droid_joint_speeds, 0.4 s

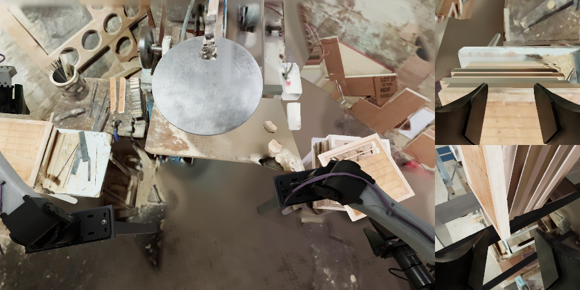R joints -139 179 113 -77 -34 -65, -139 -524 -197, 86 2 -50, -50 2 -86, 57. L joints 33 175 135 -35 14 47, 469 592 -209, 34 -8 -94, -27 -96 -2, 59. Camera -65 -43 716, 29 -5 -96, -18 -98 0

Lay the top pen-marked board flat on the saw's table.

[0.00, 0.00, 0.00, 0.00, 0.00, 0.00, 0.35, 0.00, 0.08, 0.06, 0.01, 0.00, 0.00, 0.31]
